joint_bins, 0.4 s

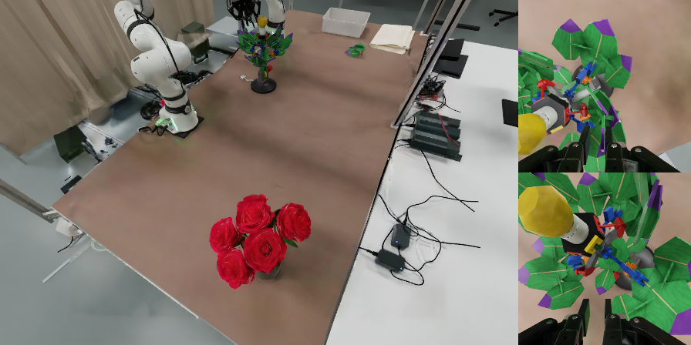R joints -20 -63 83 -106 34 105 118, 117 45 317, 50 -8 -86, -76 -51 -39, 21. L joints -46 29 -49 -73 26 85 -53, 142 -96 374, 6 12 -99, -62 -77 -13, 19. Camera 859 -1159 866, -32 51 -80, 86 50 -3

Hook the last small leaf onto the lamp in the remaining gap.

128 128 128 128 128 128 128 62 128 128 127 128 129 128 128 56
